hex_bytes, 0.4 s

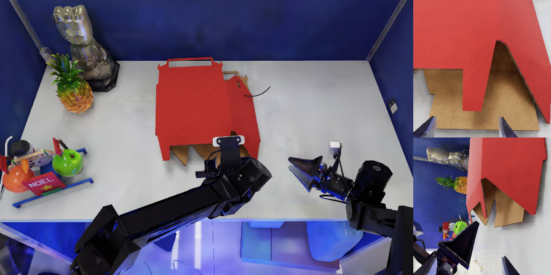R 226 727 360, -80 17 57, 24 97 5, 49. L 54 756 393, -6 58 81, 100 0 8, 49. Camera 846, 0 85 52, 100 0 0

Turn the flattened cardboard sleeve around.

7F68018008017F18096EC7F78289BD7ED81980D726
